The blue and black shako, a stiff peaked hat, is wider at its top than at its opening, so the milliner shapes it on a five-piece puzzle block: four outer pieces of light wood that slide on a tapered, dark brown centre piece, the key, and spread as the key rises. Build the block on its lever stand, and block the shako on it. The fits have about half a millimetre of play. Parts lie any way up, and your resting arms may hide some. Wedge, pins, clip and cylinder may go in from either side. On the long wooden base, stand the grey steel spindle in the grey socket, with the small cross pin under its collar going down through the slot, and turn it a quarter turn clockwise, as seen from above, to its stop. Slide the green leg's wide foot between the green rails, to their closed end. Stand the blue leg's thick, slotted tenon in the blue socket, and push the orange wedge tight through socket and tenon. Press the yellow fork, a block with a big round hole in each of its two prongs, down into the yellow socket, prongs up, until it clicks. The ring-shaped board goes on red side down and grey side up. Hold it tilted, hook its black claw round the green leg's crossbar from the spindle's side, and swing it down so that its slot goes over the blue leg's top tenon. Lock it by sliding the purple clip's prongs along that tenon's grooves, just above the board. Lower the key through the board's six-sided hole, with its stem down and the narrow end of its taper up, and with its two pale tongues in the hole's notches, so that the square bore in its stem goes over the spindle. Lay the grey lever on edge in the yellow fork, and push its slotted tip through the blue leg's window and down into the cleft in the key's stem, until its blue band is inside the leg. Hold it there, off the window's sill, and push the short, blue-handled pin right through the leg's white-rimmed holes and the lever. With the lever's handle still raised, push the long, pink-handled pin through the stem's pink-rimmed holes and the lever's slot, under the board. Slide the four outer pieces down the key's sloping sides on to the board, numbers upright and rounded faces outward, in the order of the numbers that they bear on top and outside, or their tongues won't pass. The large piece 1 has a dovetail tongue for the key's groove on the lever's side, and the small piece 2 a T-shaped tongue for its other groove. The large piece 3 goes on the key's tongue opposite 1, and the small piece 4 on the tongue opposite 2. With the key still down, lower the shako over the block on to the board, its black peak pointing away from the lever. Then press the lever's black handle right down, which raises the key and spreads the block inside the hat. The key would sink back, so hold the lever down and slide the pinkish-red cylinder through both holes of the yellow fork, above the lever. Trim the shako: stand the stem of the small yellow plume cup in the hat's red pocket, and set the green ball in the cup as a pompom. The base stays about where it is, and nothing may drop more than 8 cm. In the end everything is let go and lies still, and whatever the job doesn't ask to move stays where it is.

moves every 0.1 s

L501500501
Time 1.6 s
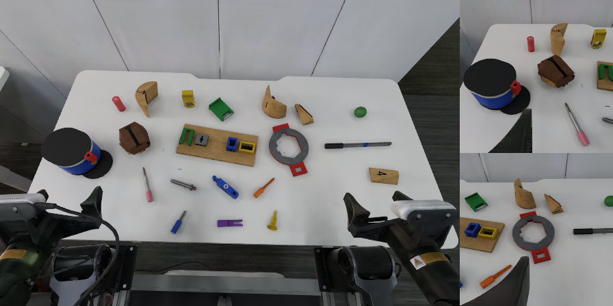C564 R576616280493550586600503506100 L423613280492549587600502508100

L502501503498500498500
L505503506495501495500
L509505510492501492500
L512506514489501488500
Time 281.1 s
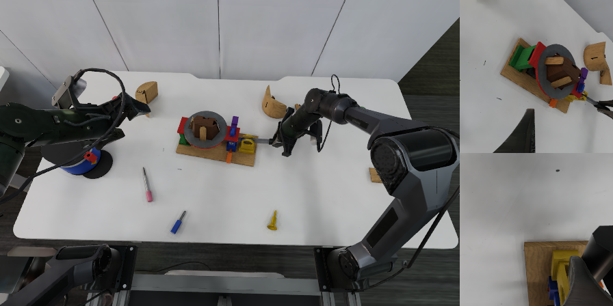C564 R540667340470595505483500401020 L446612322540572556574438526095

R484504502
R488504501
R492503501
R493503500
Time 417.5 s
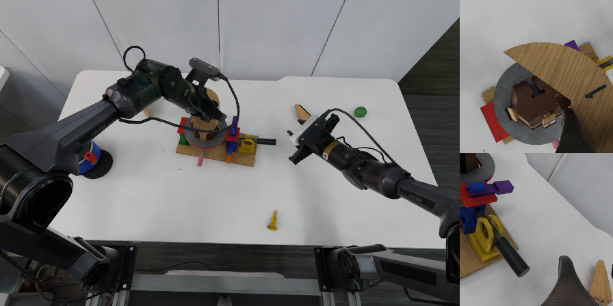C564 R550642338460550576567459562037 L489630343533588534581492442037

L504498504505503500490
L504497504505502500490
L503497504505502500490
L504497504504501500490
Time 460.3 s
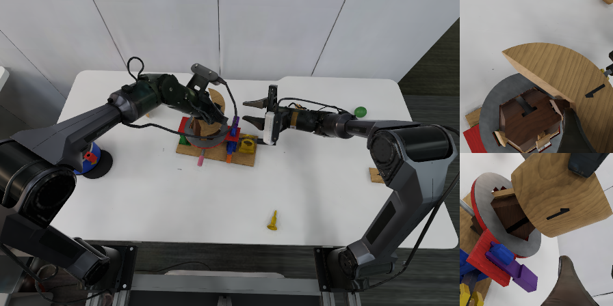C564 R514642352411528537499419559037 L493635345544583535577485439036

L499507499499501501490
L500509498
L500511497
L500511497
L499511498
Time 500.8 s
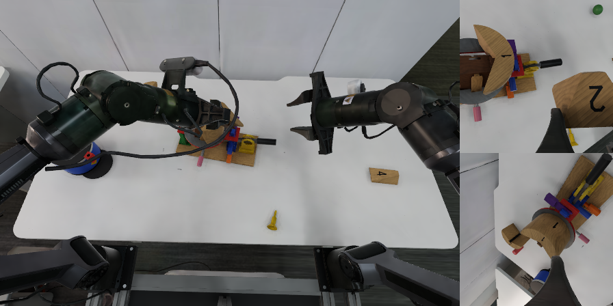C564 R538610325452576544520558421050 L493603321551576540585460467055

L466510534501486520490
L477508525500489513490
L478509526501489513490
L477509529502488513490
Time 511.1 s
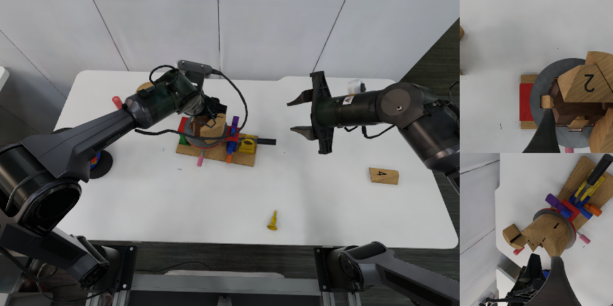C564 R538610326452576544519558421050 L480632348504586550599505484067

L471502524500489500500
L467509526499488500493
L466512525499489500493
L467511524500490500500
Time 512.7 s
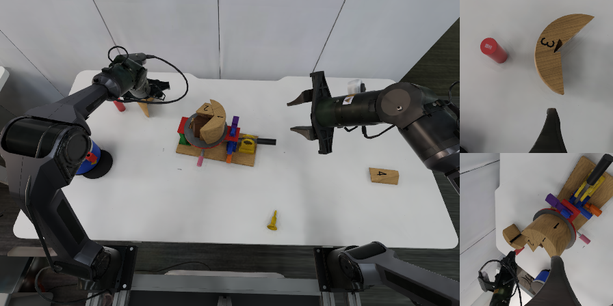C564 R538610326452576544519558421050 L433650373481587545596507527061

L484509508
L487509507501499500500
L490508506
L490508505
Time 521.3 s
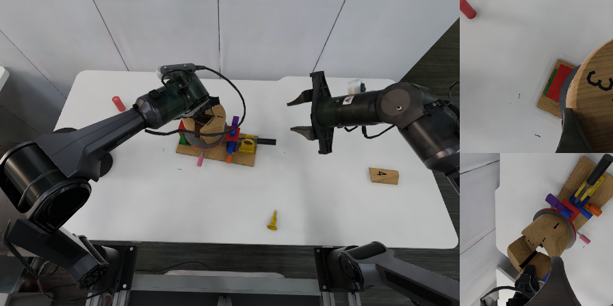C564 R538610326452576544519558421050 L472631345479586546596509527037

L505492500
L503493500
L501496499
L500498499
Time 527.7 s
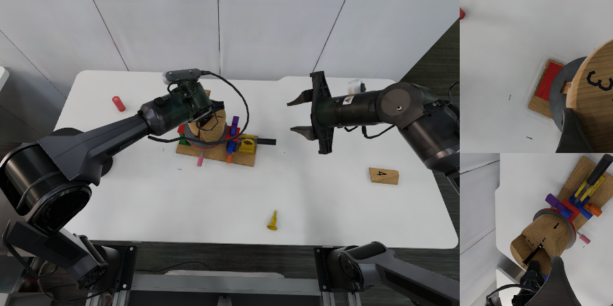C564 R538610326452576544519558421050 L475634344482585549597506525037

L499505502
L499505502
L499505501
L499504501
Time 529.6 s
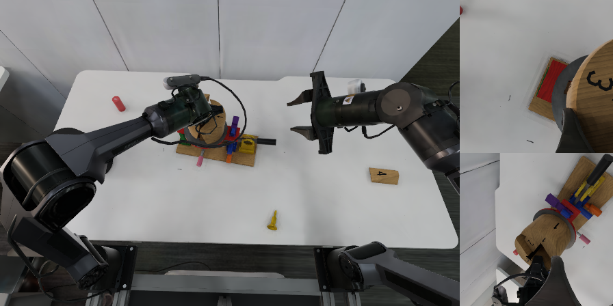C564 R538610326452576544519558421050 L474639345481585549596507526037

L498508500
L498509501
L499506501
L499506500
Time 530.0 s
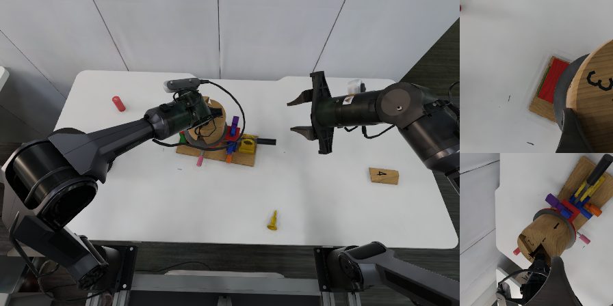C564 R538610326452576544519558421050 L474642345481585549596507526037

L499506500
L499505500
L499506501
L499507501
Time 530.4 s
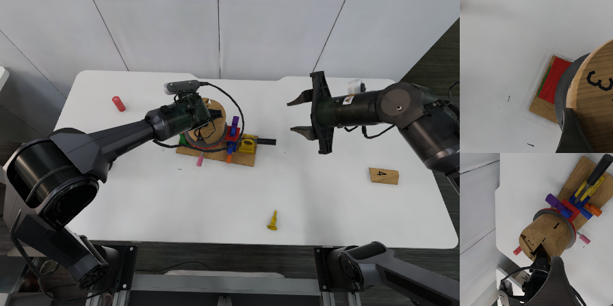C564 R538610326452576544519558421050 L473644345481585549596507526037

L499505500
L500503500
L501503500
L501503500
L500503500
L500503500
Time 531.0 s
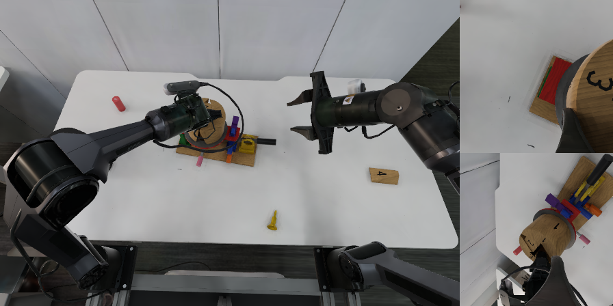C564 R538610326452576544519558421050 L473644345481585549596507526037

L501503500
L501503500
L501502499
L501502499
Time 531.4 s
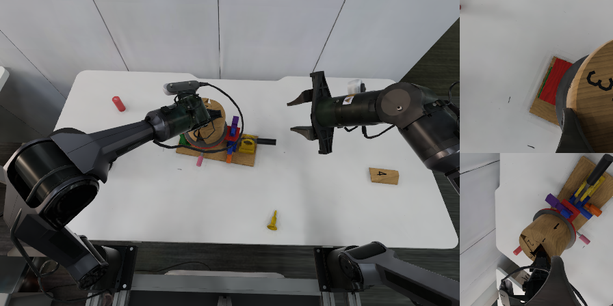C564 R538610326452576544519558421050 L473644345481585549596507526037

L501502499
hold
L501501500499500500514
L501501500499500500513
L500500500499500500511
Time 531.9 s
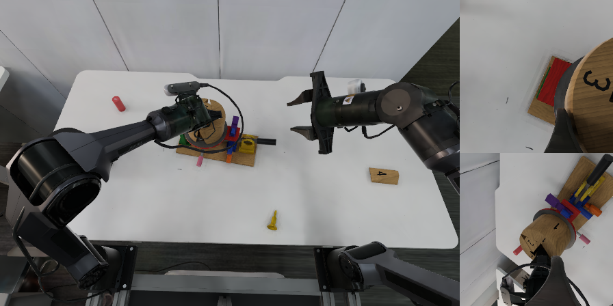C564 R538610326452576544519558421050 L473646346482585549596506526048

L498497499
L497496499
L498496499
L498497499
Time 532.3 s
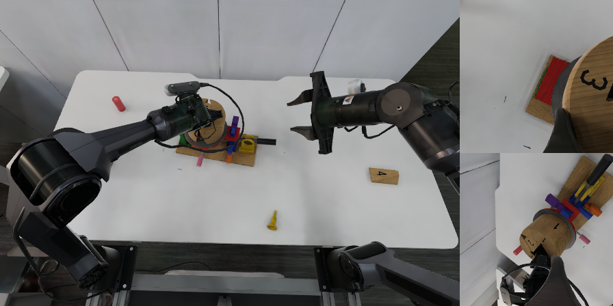C564 R538610326452576544519558421050 L474646346482585549596505526048

L498498499
L498498499
L499498500
L499498500
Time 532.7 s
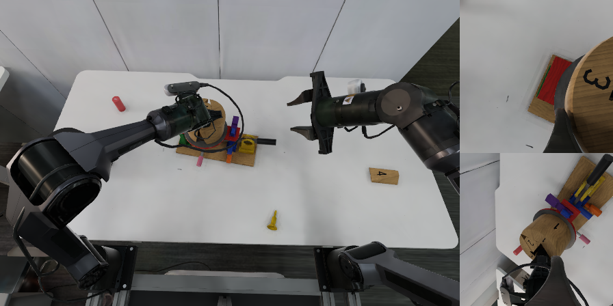C564 R538610326452576544519558421050 L473645345481585549596506526048

hold
hold
R511508505499502498500 L503490495
R521515510498504495500 L505481490501501499500
R531522511497506493500 L505481489
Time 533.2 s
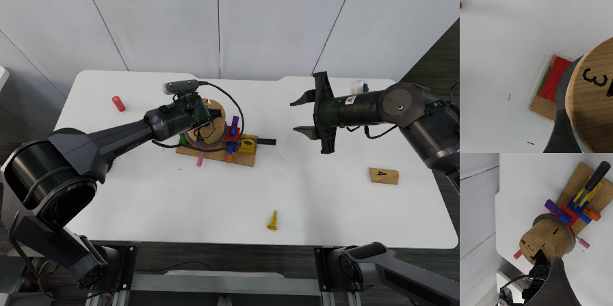C564 R542611327454577545518558420050 L473642344481585549596506526048

R536527510496507491500 L506485491
R538530509495508491500 L505491492
R526522507496505493500 L504495495
R527521505496505493500 L503497497
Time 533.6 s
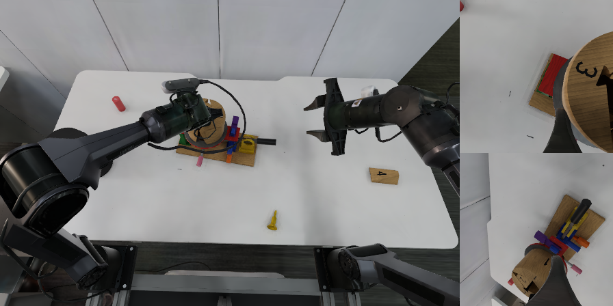C564 R552619329465582545517553417050 L474639342482585549596505526048

R531523504496505493500 L503499498
R538527503495506492500 L502499498
R530522503496505493500 L503499499
R531522501495505493500 L503500499
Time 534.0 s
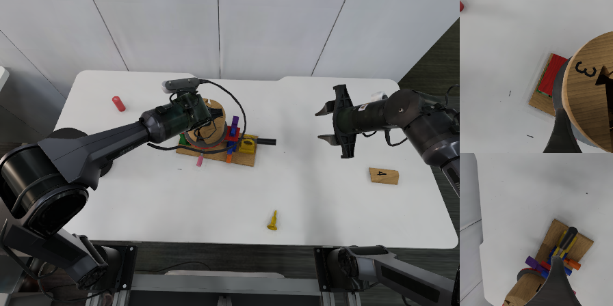C564 R562625330473586543515548414050 L474639342482585549596505526048

R534522500495505493500 L502500499
R539526499494506492500
R530521499495504494500
R531520498495504494525
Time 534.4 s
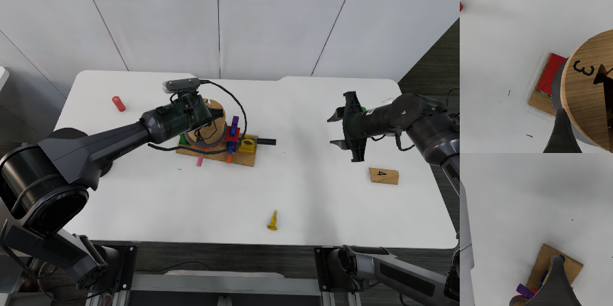C564 R572631329482590540513542410056 L475639342482585549597505526048

R535521497494505494525
R541524495493506493513
R531519496494504494500
R531519495494504495500
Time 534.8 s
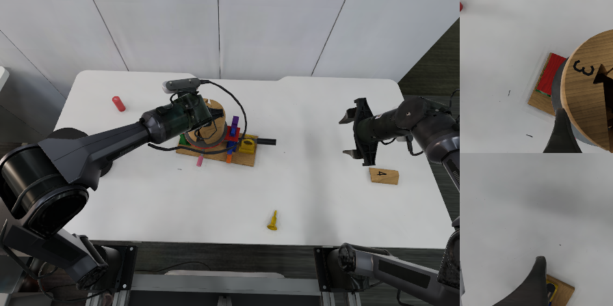C564 R583637328490593535510536407075 L475639342482585549597505526048

R534520494493504495500
R540523493492505494500
R531519494493504495500
R531518494493504495500
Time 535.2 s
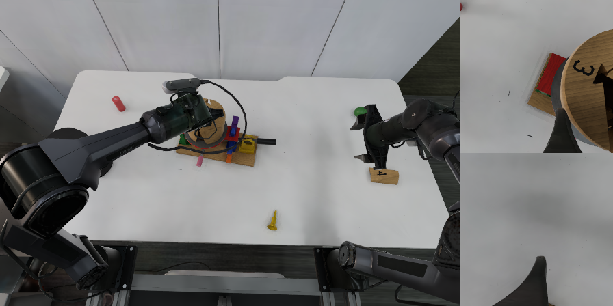C564 R593642326497596529507529405075 L475639342482585549597505526048

R535519493493504496500
R541521492492505495500
R532516494494503496500
R532515495494503496500
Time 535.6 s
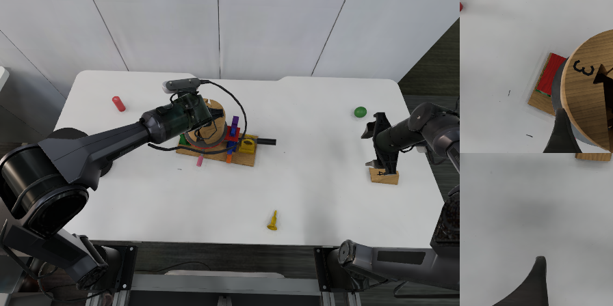C564 R604648324503598521503521402075 L475639342482585549597505526048

R536516496494503497500
R542518495493504497500
R532514496495503497500
R532515495495502497500
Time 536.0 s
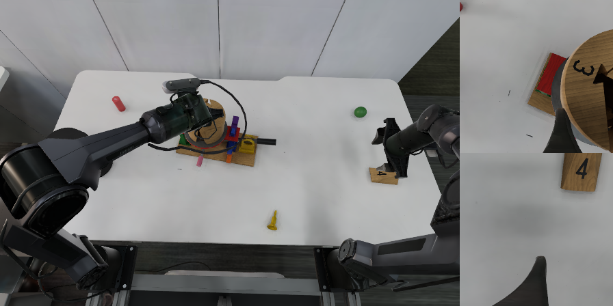C564 R614653322506599515499515401075 L475639342482585549597505526048

R535517495494503498500
R541519494493503498500
R532515495495502498500
R532517495495502498500
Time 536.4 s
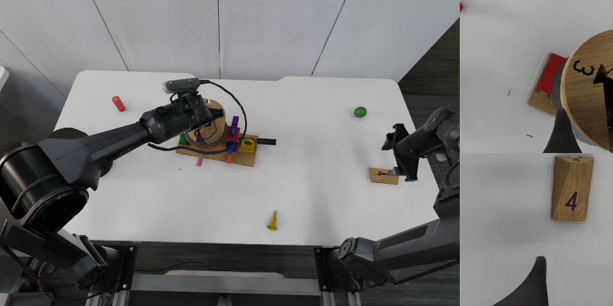C564 R625659320508599508496509400075 L475639342482585549597505526048

R532518496495502499500
R533518497495502499500
R525514497496501499500
R521512498
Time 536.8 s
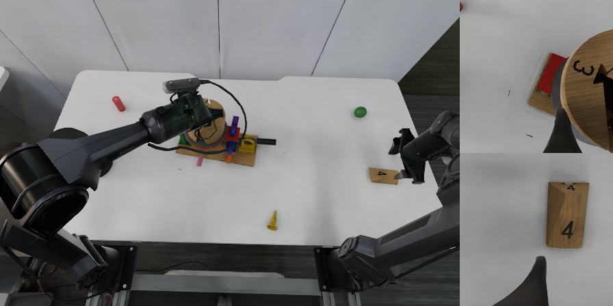C564 R633664319509600504494504400075 L475639342482585549597505526048

R519512499498501499500
R518511500
R516510500498501500500
R513508500
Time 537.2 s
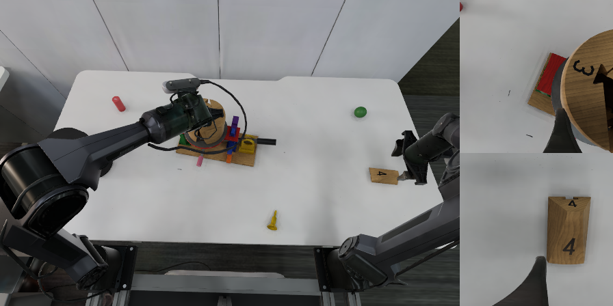C564 R638667320509600502493503400075 L475639342482585549597505526048

R510506499
R508506499
R508507499
R509508500
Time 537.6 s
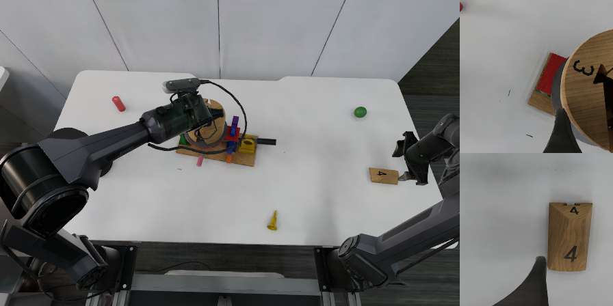C564 R639669320509600501493502400075 L475639342482585549597505526048

R510508500499501499500
R508506500
R506504500
R505502500
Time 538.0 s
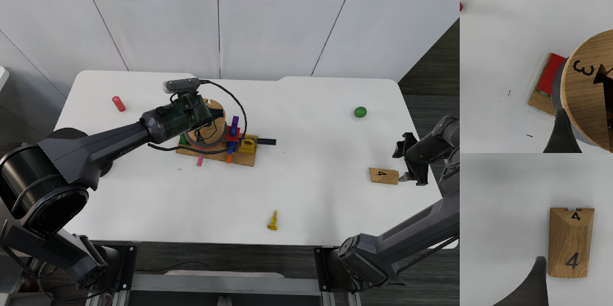C564 R641670320510600501494501400075 L475639342482585549597505526048

R504502500
R504502500
R504502499
R503501499
R502500499
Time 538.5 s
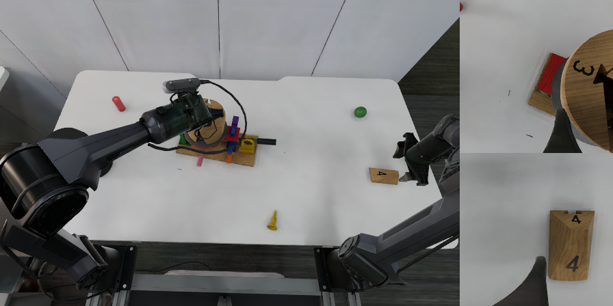C564 R641671320510600501493501400075 L475639342482585549597505526048

hold
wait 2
R501510499499500501500
R503521499499501501500
R504527499
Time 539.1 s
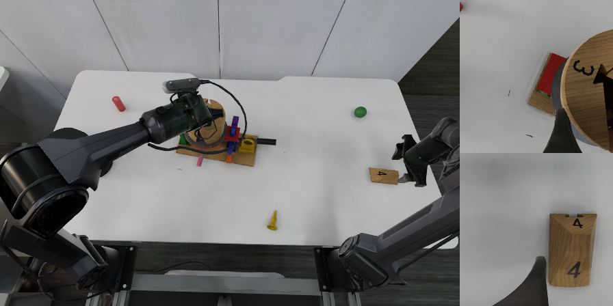C564 R642675320509600500492501400075 L475639342482585549597505526048

R504527500500502500500
R502518499
R500516498
R499515497
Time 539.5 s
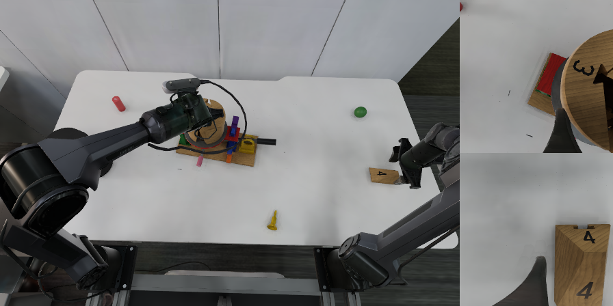C564 R644681320510599500491501400075 L475639342482585549597505526048

R499515497
R498512497
R498510497
R498509497
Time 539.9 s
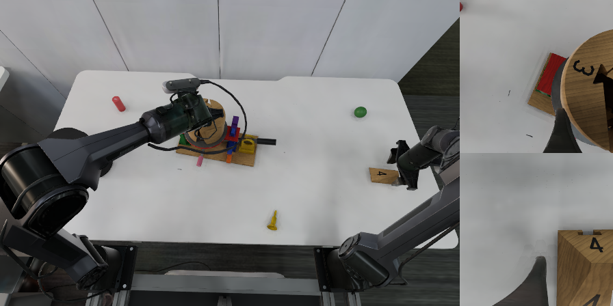C564 R644684320510599500491501400075 L475639342482585549597505526048

R498510497
R498510497
R498510497
R498508497
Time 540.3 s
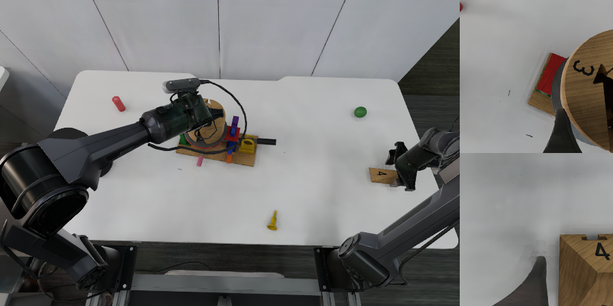C564 R645687320510599500491501400075 L475639342482585549597505526048

R497505497
R497503497500500500460
R497502497500500500460
R497502497500500501460
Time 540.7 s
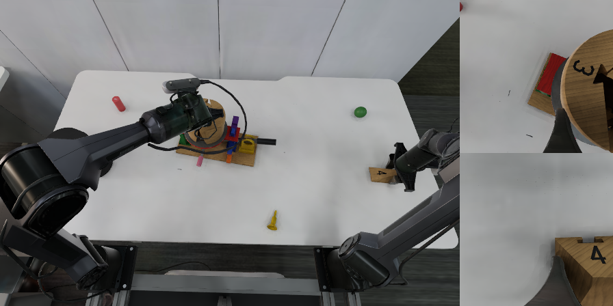C564 R645687320510599500490501400050 L475639342482585549597505526048

R497501498500500501460
R497501498500500501460
R497501498500500501460
R497501498
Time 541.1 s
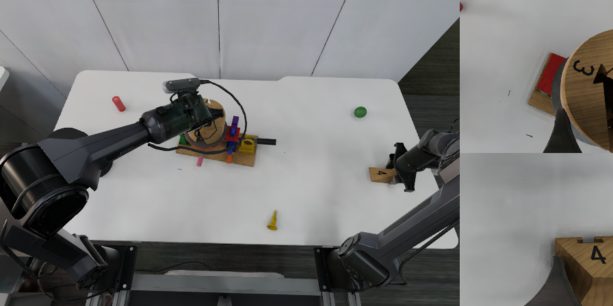C564 R645687320511599501490502400050 L475639342482585549597505526048

R497501498
R498501498
R498501498
R498501498
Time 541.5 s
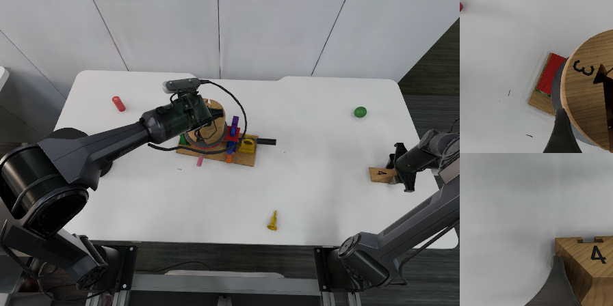C564 R645687320511599501491502400050 L475639342482585549597505526048

R498501499
hold
R499494500
R499488500
R494477498
R491467498500499499490
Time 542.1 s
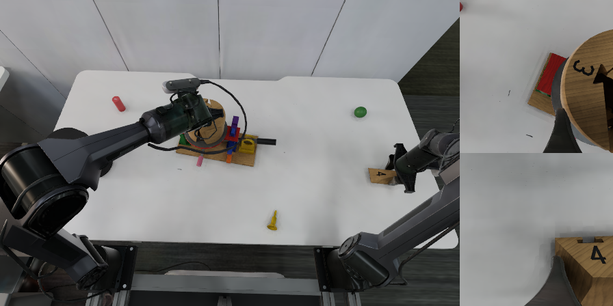C564 R643685318509600500490500401050 L475639342482585549597505526048

R480468501501496499490
R470474503501494499490
R461481504501492499490
R459484506501491499490
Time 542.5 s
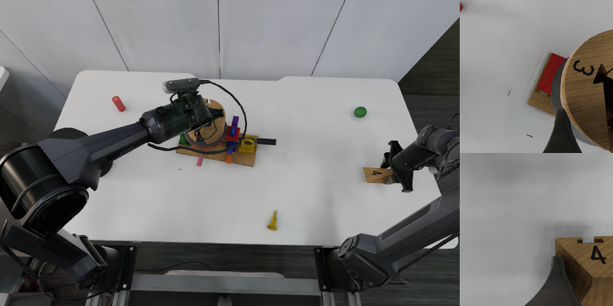C564 R632678317507600499497499400050 L475639342482585549597505526048

R459486508502491498490
R460487510502491498490
R473489510502494498490
R474489511503493497490
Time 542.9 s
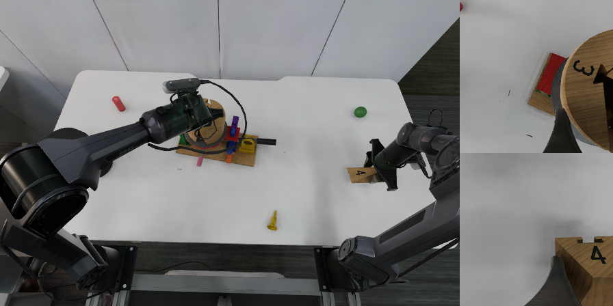C564 R618676317506600498505498400050 L475639342482585549597505526048

R470489511503491497490
R464489511503490497490
R473490512504492498490
R473491511504492498490
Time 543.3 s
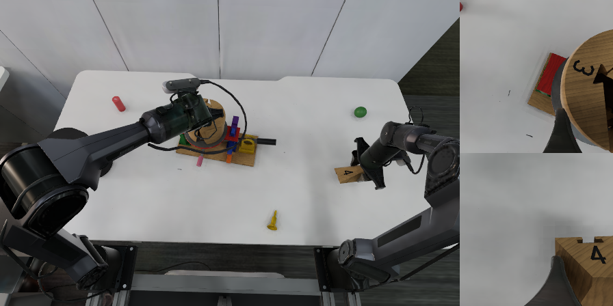C564 R607675317506600499515498401050 L475639342482585549597505526048

R469492511504490498490
R462493511503489498490
R471493511503491498490
R471493510504491498490
